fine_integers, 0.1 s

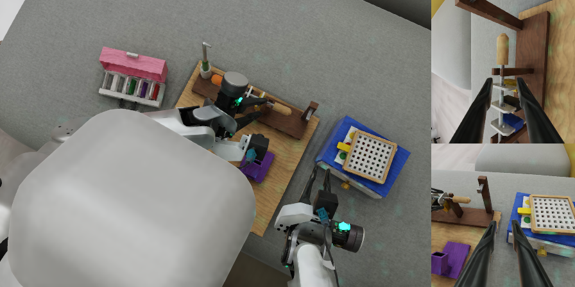R 275 -159 139, 92 21 -34, 22 -97 0, 16. L 333 -17 90, 66 -45 -61, -71 -9 -70, 27. Camera 114 -53 1007, 14 8 -99, 49 -87 0
27536,-15931,13918,-24520,-2772,-17271,1645,33298,-1744,9021,-17758,19608,-12669,2657

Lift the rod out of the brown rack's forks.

27447,-15931,13809,-24543,-2717,-17218,1766,33681,-2341,9304,-17323,19924,-12490,2710
